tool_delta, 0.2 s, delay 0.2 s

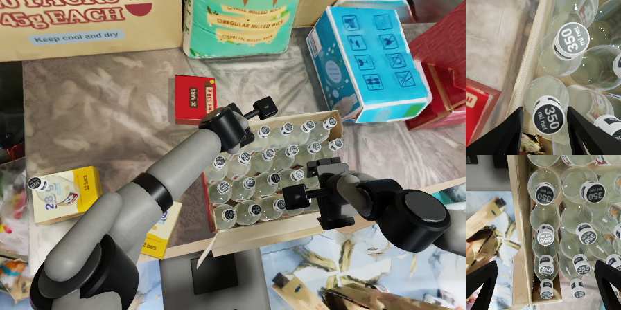R 282 558 75, 0 100 -1, -17 1 99, 89. L 130 658 250, 37 91 20, 47 1 -88, 40. Camera 822, 16 95 27, 99 -17 0

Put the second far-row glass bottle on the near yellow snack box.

L501502505499500500460
